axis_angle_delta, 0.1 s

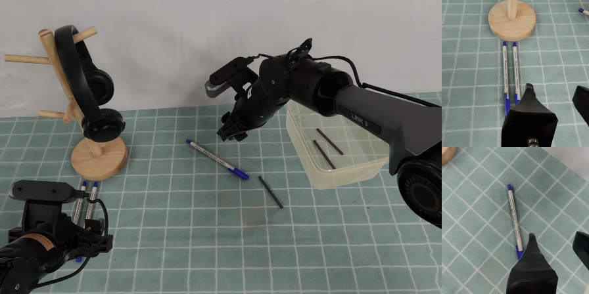R 490 19 95, 32 31 -90, 68 -73 -1, 45. L 290 277 99, 65 -5 -76, -11 -99 -2, 50. Camera 35 38 641, 60 2 -80, -1 -100 -4

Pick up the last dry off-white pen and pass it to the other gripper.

right position: -0.5 2.4 -2.1; rotation: -0.03 0.02 1.00 4.0; gripper: 4.5
left position: 0.0 0.0 0.0; rotation: 0.19 0.98 0.02 0.1; gripper: 5.0
